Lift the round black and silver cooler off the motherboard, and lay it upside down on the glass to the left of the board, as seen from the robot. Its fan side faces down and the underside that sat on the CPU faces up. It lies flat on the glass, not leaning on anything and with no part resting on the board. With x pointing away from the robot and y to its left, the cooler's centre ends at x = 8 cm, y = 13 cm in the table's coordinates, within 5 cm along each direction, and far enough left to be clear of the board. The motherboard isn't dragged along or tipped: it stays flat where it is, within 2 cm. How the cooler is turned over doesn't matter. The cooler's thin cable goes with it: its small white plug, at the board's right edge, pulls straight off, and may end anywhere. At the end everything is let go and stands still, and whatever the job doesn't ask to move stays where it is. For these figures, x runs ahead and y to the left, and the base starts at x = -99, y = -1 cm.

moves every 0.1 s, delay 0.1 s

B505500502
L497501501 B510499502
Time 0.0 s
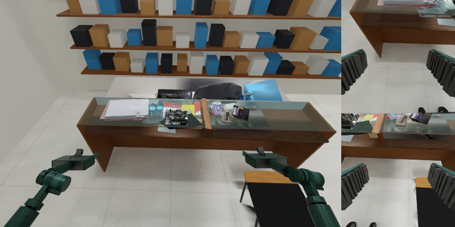C543 R611694374498567574600501502080e616645248 L388696373504568573600497498080e381645249 E500543

L497501501 B515498502
B518498502
B519497502
B519497502
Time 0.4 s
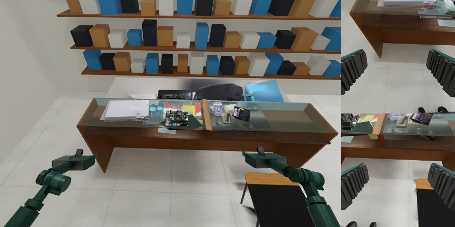C544 R614698376497567574600501503080e621649250 L391700373503568573600497499080e385649247 E500543

B519497503
B518497503
B518497503
B518496502
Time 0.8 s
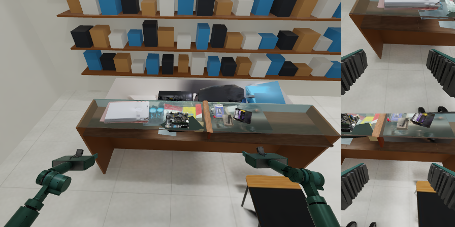C543 R612692379497567574600501503080e620643252 L389695375503569573600497499080e384643249 E500543

B519496502
B519496502
B519496502
B519497503
